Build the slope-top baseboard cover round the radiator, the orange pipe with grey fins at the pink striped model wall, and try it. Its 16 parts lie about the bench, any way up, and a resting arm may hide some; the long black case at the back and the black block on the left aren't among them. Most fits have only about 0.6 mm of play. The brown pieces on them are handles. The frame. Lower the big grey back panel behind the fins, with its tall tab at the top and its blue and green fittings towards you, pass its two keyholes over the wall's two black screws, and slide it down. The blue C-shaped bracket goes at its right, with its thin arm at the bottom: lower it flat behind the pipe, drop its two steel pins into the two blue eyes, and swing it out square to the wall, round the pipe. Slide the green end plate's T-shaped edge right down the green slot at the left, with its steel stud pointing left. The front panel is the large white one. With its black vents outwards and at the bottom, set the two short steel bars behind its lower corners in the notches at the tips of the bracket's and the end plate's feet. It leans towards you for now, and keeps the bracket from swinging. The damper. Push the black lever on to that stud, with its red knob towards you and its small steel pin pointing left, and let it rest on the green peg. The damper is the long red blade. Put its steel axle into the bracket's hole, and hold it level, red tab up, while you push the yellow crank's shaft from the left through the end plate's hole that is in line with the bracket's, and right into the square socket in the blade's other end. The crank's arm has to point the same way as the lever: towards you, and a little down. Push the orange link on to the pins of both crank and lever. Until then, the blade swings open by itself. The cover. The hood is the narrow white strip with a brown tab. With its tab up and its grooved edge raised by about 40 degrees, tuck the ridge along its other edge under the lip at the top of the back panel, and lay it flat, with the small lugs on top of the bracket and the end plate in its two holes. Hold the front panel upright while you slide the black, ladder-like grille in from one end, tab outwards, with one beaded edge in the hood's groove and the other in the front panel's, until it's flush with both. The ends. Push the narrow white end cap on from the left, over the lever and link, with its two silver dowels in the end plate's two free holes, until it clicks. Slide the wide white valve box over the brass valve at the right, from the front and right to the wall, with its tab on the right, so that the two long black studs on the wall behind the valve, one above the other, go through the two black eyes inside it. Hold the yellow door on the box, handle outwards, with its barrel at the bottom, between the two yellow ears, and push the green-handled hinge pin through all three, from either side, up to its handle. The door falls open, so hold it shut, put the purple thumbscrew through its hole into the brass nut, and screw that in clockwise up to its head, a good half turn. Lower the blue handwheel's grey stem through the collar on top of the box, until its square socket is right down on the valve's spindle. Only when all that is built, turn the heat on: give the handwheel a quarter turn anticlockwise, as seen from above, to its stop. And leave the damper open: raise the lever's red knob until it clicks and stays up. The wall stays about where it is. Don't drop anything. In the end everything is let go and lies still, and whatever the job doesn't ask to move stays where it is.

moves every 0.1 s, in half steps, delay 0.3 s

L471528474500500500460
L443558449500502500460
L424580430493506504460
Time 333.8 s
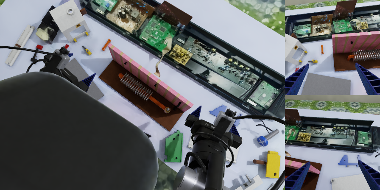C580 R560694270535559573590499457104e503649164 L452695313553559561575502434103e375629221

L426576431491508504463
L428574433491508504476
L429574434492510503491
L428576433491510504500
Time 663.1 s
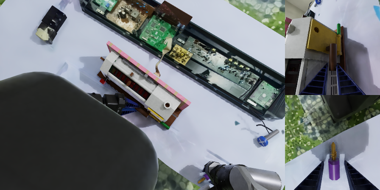C580 R562746213475596484446500584045e573619188 L498731279587549497458571443020e387651270

R497500502501498502478
R500500500500500500479
R500500500500500500479
hold
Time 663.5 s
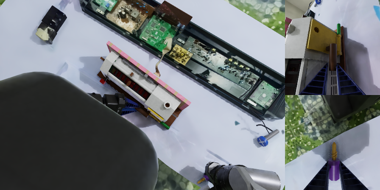C580 R562747212475596484446500584022e573619188 L498731279587549497458571443020e387652270

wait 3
R498470501502504499490 L504500502
R498440504503506501490 L505500504
R483452518518528510490 L503500505
R465474535531552518490
R461484525526562521490
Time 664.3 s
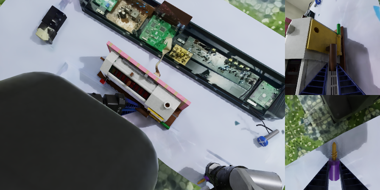C580 R562741212475596485448500586022e574615185 L498731279587549496458571443020e388652271

R460484531521566522490
R455484534513566523490
R452482533507566526490
R450480540501566528490
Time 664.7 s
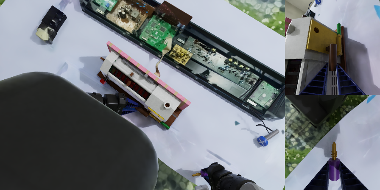C580 R554736220462591519491476597022e573611176 L498731279587549496458571443020e388652271

R444480539495566532490
R440478544490562533490
R442480543487562532490
R441478545485560531490
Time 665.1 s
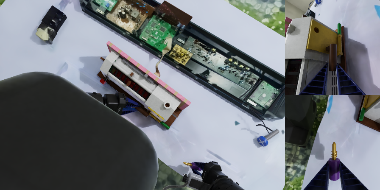C580 R544732228459582540544480588022e571612171 L498731279587549496458571443020e388652271

R442478543482560531490
R442476543481558529490
R439476542478558529490
R437476543477558527490
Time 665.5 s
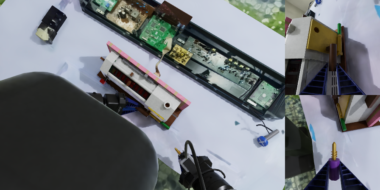C580 R533728237462578550582504557022e573612176 L498731279587549496458571443020e388652271

R439478542477560527490
R441478541476562522490
R444478542475562516490
R442476543478564510490e474564526
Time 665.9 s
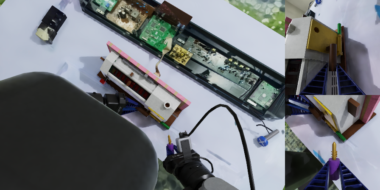C580 R521724246470580552595528511022e575613188 L498731279587549496458571443020e388652271

R446476542478566503490e457586526
R447500547481554500490
R452522558486540497490
R478522536492522495490
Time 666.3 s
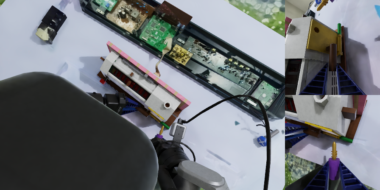C580 R512721253490588546586531459022e571624197 L498731279587549496458571443020e388652271

R496506512499506498490
R506502498
R503500501
hold
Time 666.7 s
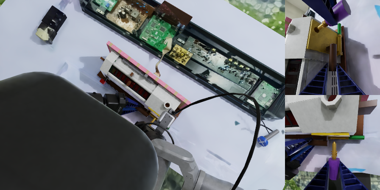C580 R505723260499591541578527443022e563636205 L498731279587549496458571443020e388652271

hold
R503502505501500504490
R507502507502500506490
R515502509
R511500510
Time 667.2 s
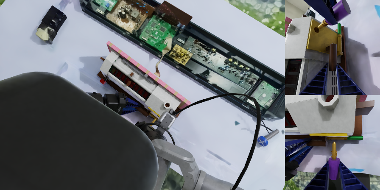C580 R505723260497591541577528443022e563635205 L498731279587549496458571443020e388652271

R509500511
R508500509
R508500509
R508500509
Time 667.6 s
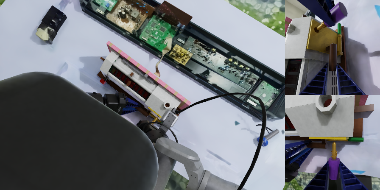C580 R507724262496591542577529443022e564634204 L498731279587549496458571443020e388652271

R508500509
R508500509
R508500509
R508500509
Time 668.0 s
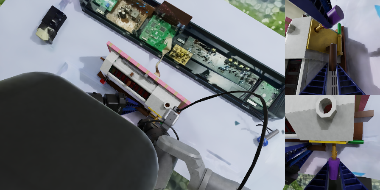C580 R508724263496591542577529443022e565633205 L498731279587549496458571443020e388652271

R507500507
R507500507
R506500506
R503500505
